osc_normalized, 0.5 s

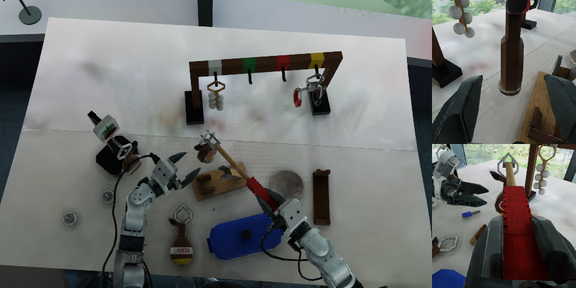R 311 -81 211, 71 69 -16, 70 -71 1, 22. L 416 109 113, 69 -70 -17, -71 -70 0, 55. Camera 73 27 1132, 37 1 -93, 6 -100 1

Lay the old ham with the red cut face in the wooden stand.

[0.000, 0.000, 0.000, 0.000, 0.000, 0.000, 1.00, 0.127, -0.139, -0.072, 0.010, 0.023, 0.001, -0.32]
